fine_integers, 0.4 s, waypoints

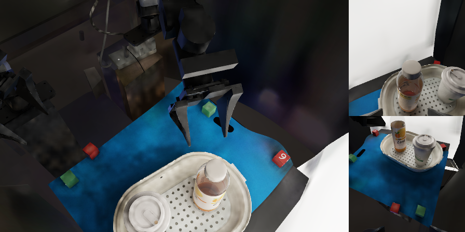R 235 -252 172, 71 36 -60, 44 -90 -2, 74. L 501 -5 177, 81 -41 -41, -45 -89 1, 74. Camera 653 -232 670, -40 36 -84, 68 74 0
23503,-25192,17155,-25644,-5803,-12685,7366,50085,-461,17733,23756,-5509,15294,7357

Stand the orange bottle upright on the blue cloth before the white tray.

23502,-25192,17158,-25644,-5803,-12688,7366,50101,-1224,16221,23865,-5909,14943,7357
